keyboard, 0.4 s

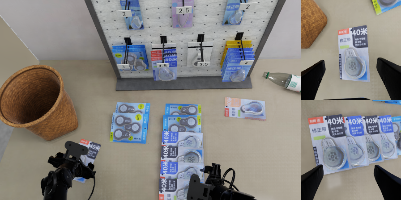R 83 814 115, -32 88 35, 25 -28 93, 89. L -364 820 211, -16 85 50, 90 33 -28, 88. Camera 927, -9 87 48, 99 11 0

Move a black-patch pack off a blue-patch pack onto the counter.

R> a5 r1 s9 q2 l2 L> a9 r1 s9 k2 j2
